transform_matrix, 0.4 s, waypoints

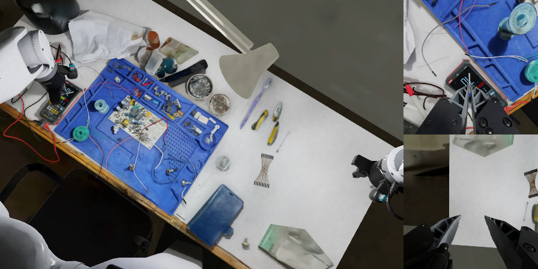R 377 -374 132, -5 1 -100, 23 97 0, 45. L 365 510 29, -3 4 -100, -84 -54 0, 1. Camera 155 -15 965, 24 8 -97, 33 -94 0
right matrix: -0.973 0.226 -0.051 0.377 0.226 0.974 0.013 -0.374 0.052 0.002 -0.999 0.132; gripper: 0.045
left matrix: 0.540 -0.842 -0.028 0.365 -0.841 -0.540 0.040 0.510 -0.049 0.001 -0.999 0.029; gripper: 0.001

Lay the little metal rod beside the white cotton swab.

right matrix: -0.973 0.224 -0.049 0.378 0.224 0.975 0.008 -0.374 0.050 -0.003 -0.999 0.132
left matrix: 0.527 -0.850 -0.025 0.362 -0.849 -0.527 0.039 0.494 -0.046 0.001 -0.999 0.082; gripper: 0.000
